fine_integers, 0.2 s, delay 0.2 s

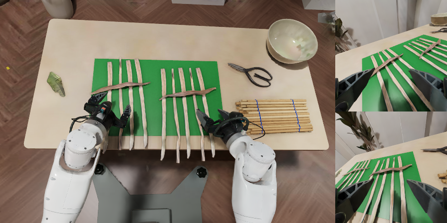R 470 -199 95, 79 36 -51, 22 -93 -31, 84. L 481 144 96, 82 -26 -51, -38 -92 -14, 85. Camera 150 11 890, 36 -7 -93, 3 -100 8
47047,-19867,9484,-24362,-753,-12878,8359,48070,14405,9641,26027,-6241,15159,8472

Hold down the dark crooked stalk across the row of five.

45481,-21603,8110,-27147,-1696,-8389,5479,49370,10796,11021,26531,-10480,10550,8472
